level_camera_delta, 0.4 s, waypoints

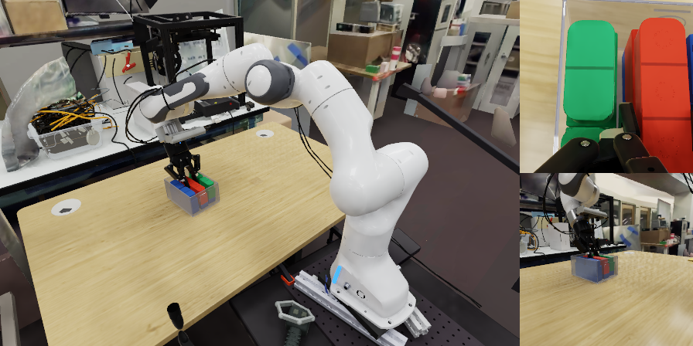R -243 617 875, 36 85 -39, -68 -6 -73, 33. Camera 693, 0 55 84, 100 0 0

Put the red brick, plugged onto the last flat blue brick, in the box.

R507457498500500500499
